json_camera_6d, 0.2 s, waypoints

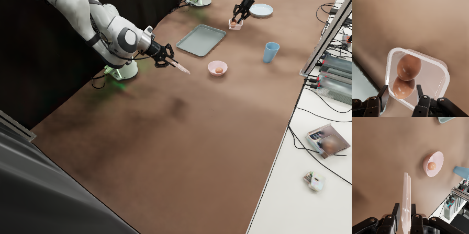R -8 -283 996, 76 34 56, 56 -78 -29, 20. L 458 -737 1443, -42 62 66, 90 24 35, 48. Camera 863, -8 -56 -82
{"right": {"position": [-0.008, -0.283, 0.996], "rotation": [-0.336, -0.528, 0.780, 0.560, -0.778, -0.286], "gripper": 0.020}, "left": {"position": [0.458, -0.737, 1.443], "rotation": [-0.060, -0.742, 0.668, 0.903, 0.244, 0.352], "gripper": 0.048}}

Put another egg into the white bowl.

{"right": {"position": [-0.008, -0.283, 0.996], "rotation": [-0.338, -0.530, 0.778, 0.560, -0.777, -0.287], "gripper": 0.000}, "left": {"position": [0.454, -0.729, 1.449], "rotation": [-0.051, -0.738, 0.672, 0.904, 0.252, 0.345], "gripper": 0.048}}
